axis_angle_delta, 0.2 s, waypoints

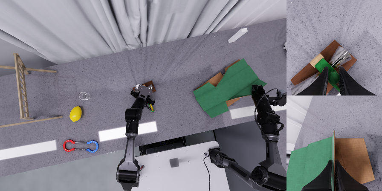R 406 -524 111, 71 -41 -58, -70 -29 -65, 3. L 512 97 72, 51 -38 -77, -60 -80 0, 16. Camera 430 129 867, 8 -1 -100, -20 -98 0

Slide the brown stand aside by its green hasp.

right position: 0.0 0.0 0.0; gripper: 0.0
left position: -1.9 4.8 -0.3; rotation: 0.20 0.37 0.91 3.6; gripper: 0.0
